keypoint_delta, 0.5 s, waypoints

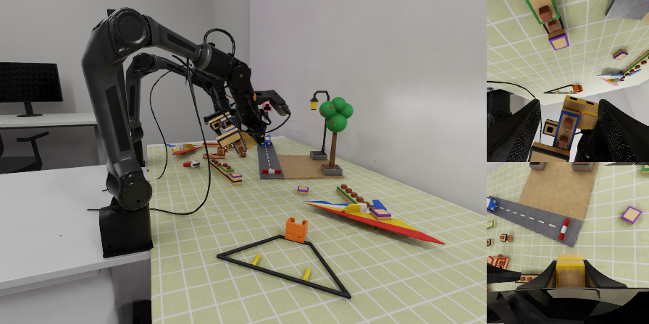R 45 152 794, 30 78 55, 34 45 -83, 31. L -42 161 883, 28 67 -69, 96 -20 20, 60. Camera 319, 0 28 96, 100 -1 0

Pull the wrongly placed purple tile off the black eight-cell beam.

R497515402516542429502502480 L501573481486562577487531536
